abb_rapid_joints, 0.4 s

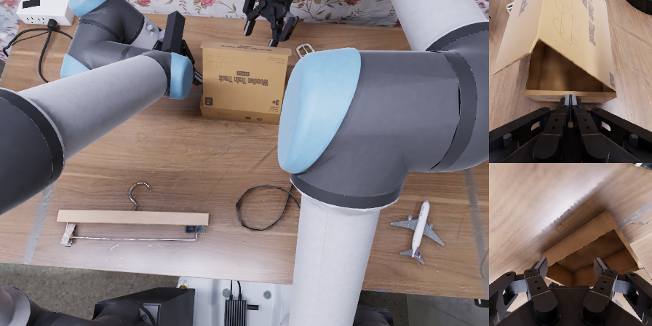R joints -179 -45 59 -82 -71 42, 678 -28 119, -37 32 -87, -70 -71 4, 66. L joints -192 -61 106 -140 -123 80, 592 126 76, -2 -55 -84, -100 6 -1, 1. Camera 153 -4 748, 31 1 -95, 2 -100 0
T_ROB_R: MoveAbsJ [-179.1,-45.0,59.5,-81.5,-71.1,42.2], vmax, fine, tool0;
T_ROB_R: g_MoveTo 66.1;
T_ROB_L: MoveAbsJ [-191.8,-61.5,105.8,-140.3,-122.6,79.8], vmax, fine, tool0;
T_ROB_L: g_MoveTo 1.2;

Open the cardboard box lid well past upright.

T_ROB_R: MoveAbsJ [-177.1,-65.9,82.2,-96.3,-73.9,35.4], vmax, fine, tool0;
T_ROB_R: g_MoveTo 66.3;
T_ROB_L: g_MoveTo 0.0;
